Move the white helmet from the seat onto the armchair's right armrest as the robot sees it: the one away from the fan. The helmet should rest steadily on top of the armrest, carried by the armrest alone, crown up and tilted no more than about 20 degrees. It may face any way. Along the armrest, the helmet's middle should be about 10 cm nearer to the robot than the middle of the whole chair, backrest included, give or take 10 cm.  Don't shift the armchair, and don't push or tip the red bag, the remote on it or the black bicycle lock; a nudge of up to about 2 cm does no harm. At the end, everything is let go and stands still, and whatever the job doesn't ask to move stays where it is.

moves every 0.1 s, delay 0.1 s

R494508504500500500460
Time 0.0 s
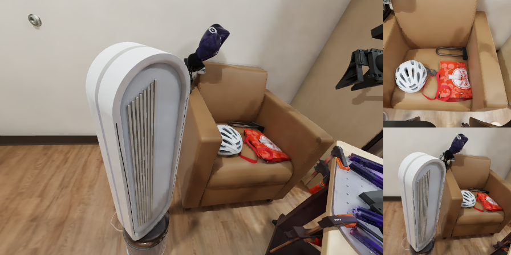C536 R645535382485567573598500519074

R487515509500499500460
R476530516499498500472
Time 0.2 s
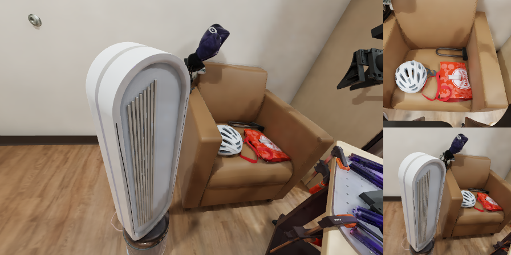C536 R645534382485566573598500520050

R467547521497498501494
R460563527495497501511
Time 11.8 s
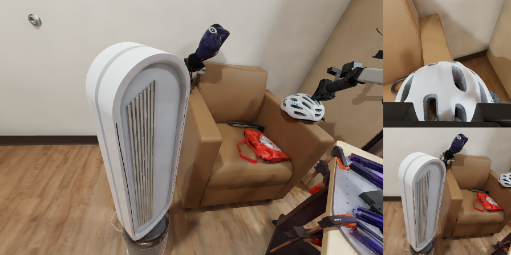C536 R693577459493567574598517494022

R500476509508497500490
R500476509508497500490
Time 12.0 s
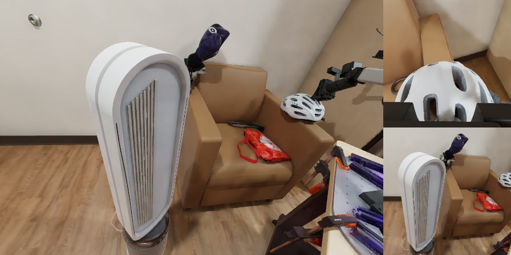C536 R693577459492567574598517495022

R500476509507497500490
R500476509507497500490
R500477509507497500490
R500479508507498500490
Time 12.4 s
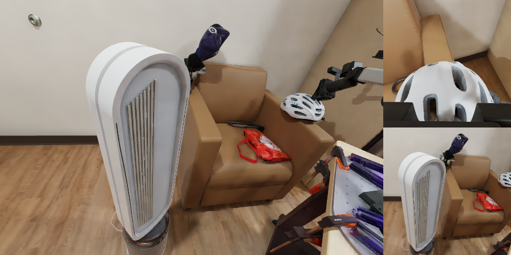C536 R693576459491565575598518496022

R501483506506499500490
R502485506505500499490
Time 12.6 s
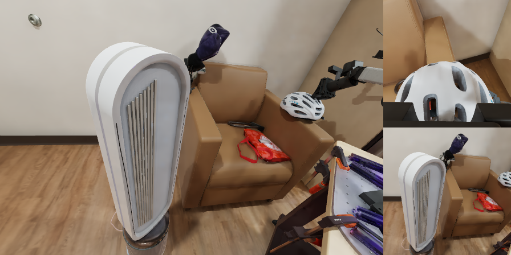C536 R693576460490565575598519497022

R502486505504500499490
R502487504504500499490
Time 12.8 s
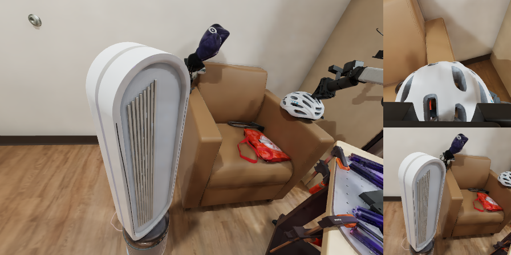C536 R693575460489564576598519498022

R502488503503500499490
R501490502
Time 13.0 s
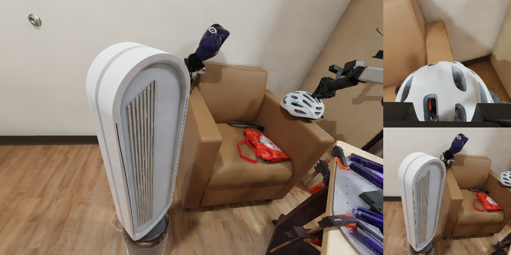C536 R693574461489563577598519498022

R501491501
R500492501
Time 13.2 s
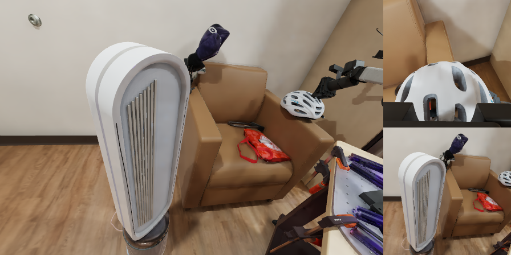C536 R693574461489563577598519498022

R500492501
R500496499
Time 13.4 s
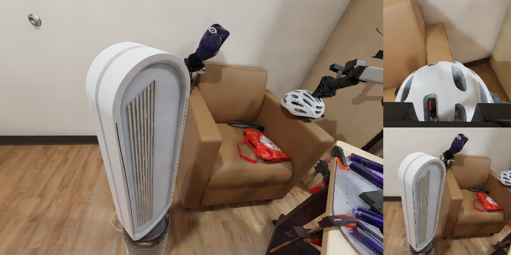C536 R693573461490562578598518499022

R500498499
hold
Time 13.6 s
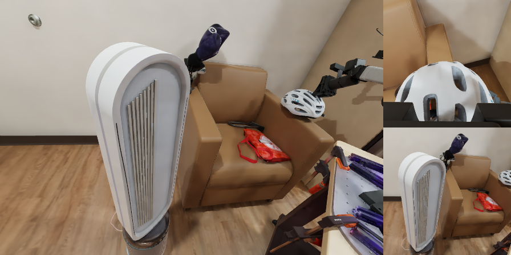C536 R693572461490562578598518499022

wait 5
R500504497
R500509496500499500490
R500514496
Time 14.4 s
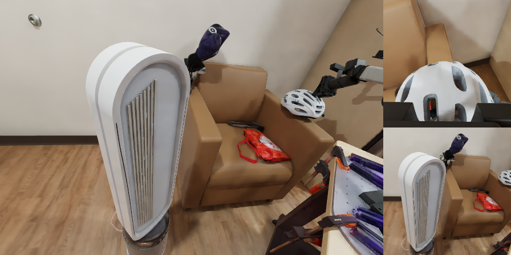C536 R693573461489562578598518499022

R501516500
R501514503
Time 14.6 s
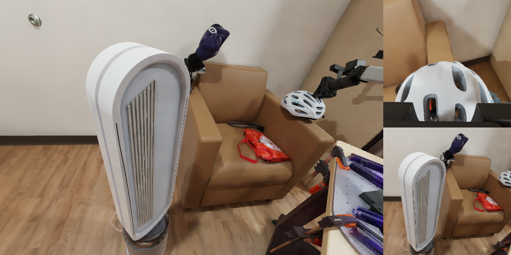C536 R693574459489563577598518499022

R501513504
R501513504
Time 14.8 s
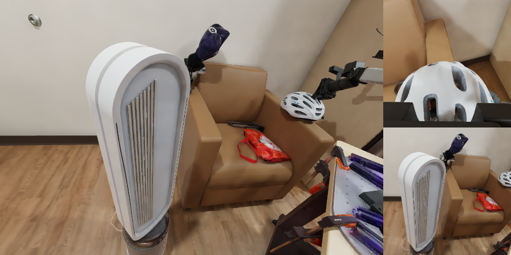C536 R693576459489563577598518499022

R500511503
R500510503
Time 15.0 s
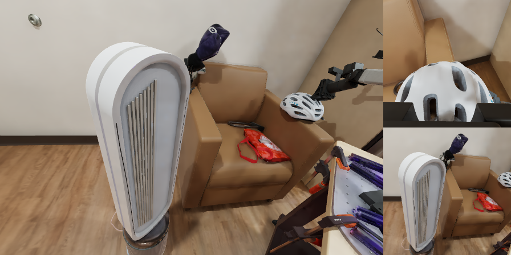C536 R693577459489563577598518499022

R500511503
R500511502
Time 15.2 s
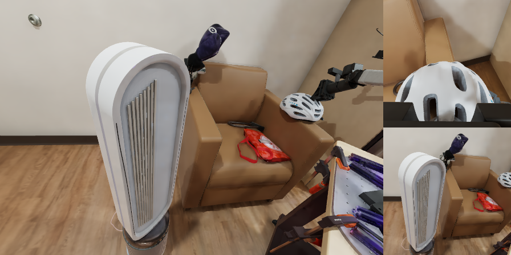C536 R693578460489563577598518499022

R500512502
R500510501
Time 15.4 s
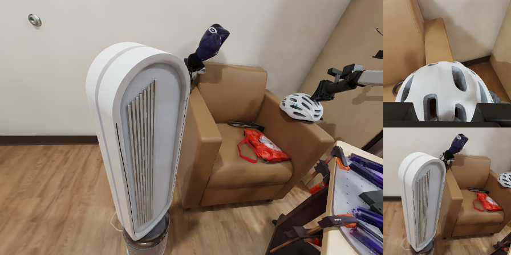C536 R693578460489562578598518499022

R499509501
R499509501
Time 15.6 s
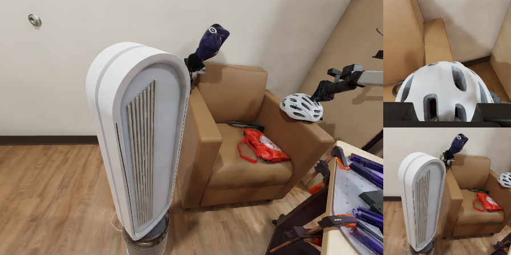C536 R693579460489562578598518499022

R499509500
R499508500
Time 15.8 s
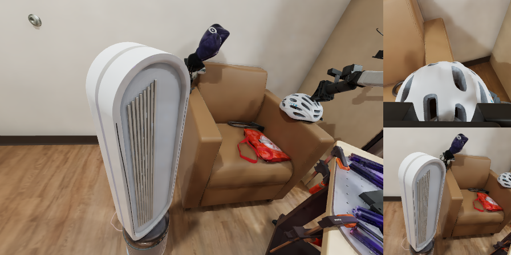C536 R693579460489562578598518499022

R499508500
R499508500
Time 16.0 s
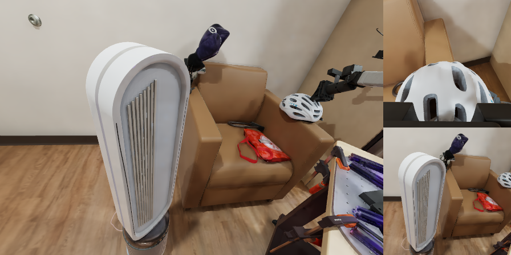C536 R693579460489561578598518499022

R499507500
R499507499
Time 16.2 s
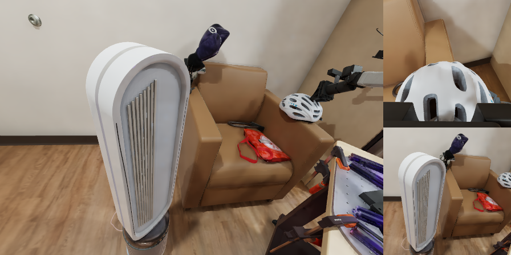C536 R693579460489561579598518500022

R500506499
R500506498
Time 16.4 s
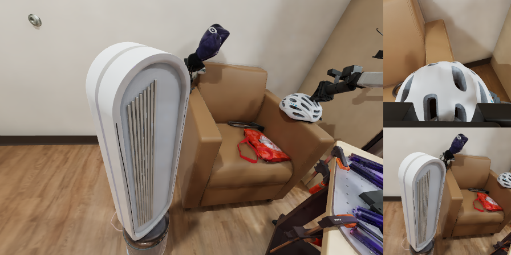C536 R693579461489560579598518500022

R500506498
R500505498
R500505498
R500505498
R500505498
R500505498
R500505498
R500505499
R500505499
R500504498
R500504499
R500504499
R500504499
R500504499
R500504499499500500514
R500504499499500500506
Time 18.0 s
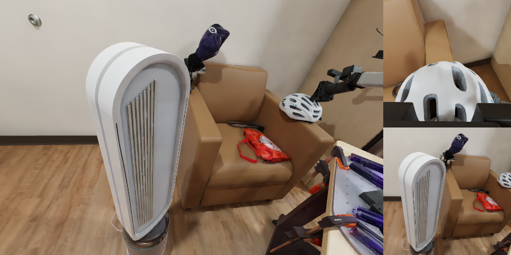C536 R693579461489560579598518500022

R500504499499500500506
R499503499499500500494
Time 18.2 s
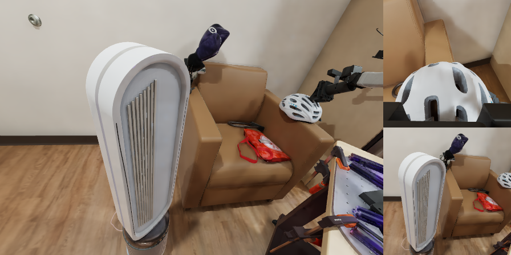C536 R694579461490561579598518499025

R499503499
R499503499
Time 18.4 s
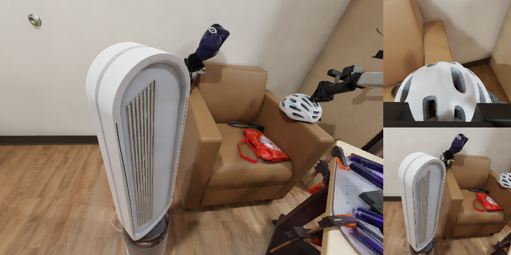C536 R694579461490561579598518499027

R499503499
R499503499
R499503499
R499503499
R499503499
R500503499
R500503499
R500503499
R499502499
R499502499
R499502499
R500502499
hold
hold
R500502499
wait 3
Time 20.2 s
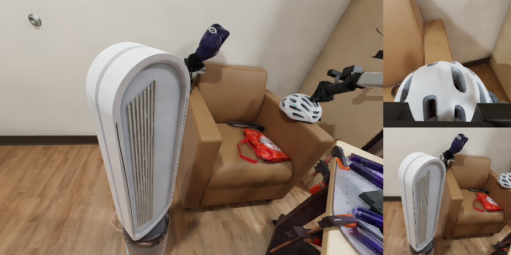C536 R694580460490561579598518499027

hold
hold
